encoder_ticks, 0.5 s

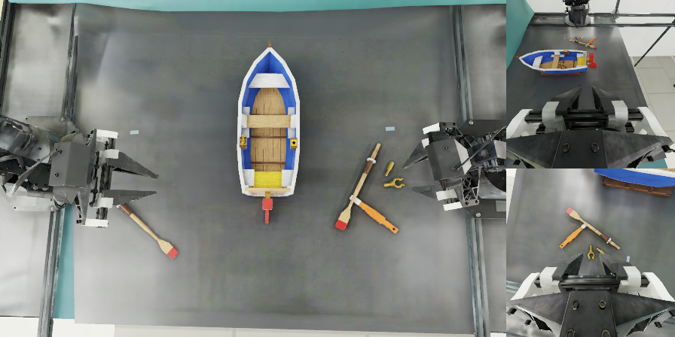R joints 7 -53 77 5 34 -9, -27 -285 75, -11 52 -85, 98 20 0, 37. L joints -30 -41 66 66 26 -80, -63 189 177, -3 -85 -53, -100 3 0, 22. Camera -149 -8 816, 18 3 -98, 2 -100 -3
2129,1440,2927,2106,2434,1951,37,1706,1582,2800,2801,2340,1141,22

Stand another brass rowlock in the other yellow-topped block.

2131,1487,2948,2106,2413,1942,37,1706,1582,2800,2801,2340,1141,23
